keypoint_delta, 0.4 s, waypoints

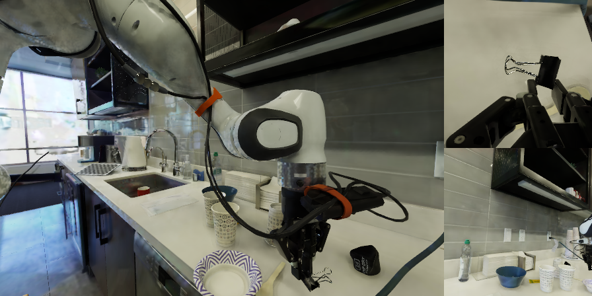R 159 270 338, 3 100 -4, -93 1 -36, 19. Camera 346, 0 8 100, 100 0 0

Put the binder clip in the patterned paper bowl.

R345507543480501494519500501
